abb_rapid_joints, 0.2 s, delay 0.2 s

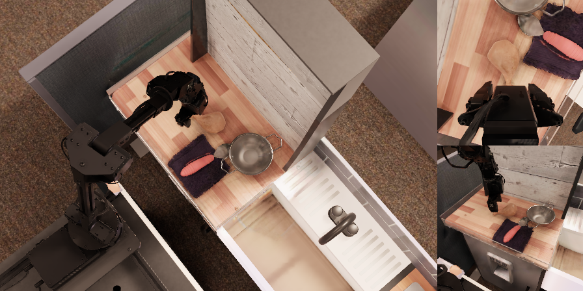R joints 17 17 20 -7 54 88, 308 82 56, 2 -9 -100, -92 -39 2, 51. Camera 128 -249 1255, 14 19 -97, 79 -61 0
MoveAbsJ [17.4,16.7,20.3,-6.8,54.0,88.2], vmax, fine, tool0;
g_MoveTo 51.2;

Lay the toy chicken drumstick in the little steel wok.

MoveAbsJ [16.6,21.4,21.2,-7.2,47.8,88.5], vmax, fine, tool0;
